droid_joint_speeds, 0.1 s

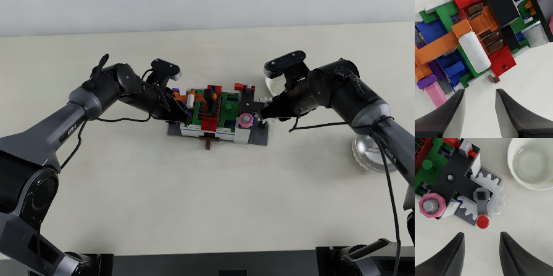R joints 23 89 -67 1 53 -1, 330 -167 191, 31 13 -94, 37 -93 0, 32. L joints -20 103 -71 -32 48 34, 345 74 142, 13 -46 -88, -61 -74 29, 28. Camera -17 -1 830, 40 1 -92, -2 -100 -2

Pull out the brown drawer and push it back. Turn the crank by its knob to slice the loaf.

[0.00, 0.00, 0.00, 0.00, 0.00, 0.00, 0.68, -0.43, 0.00, 0.04, 0.82, -0.09, 0.30, 0.72]
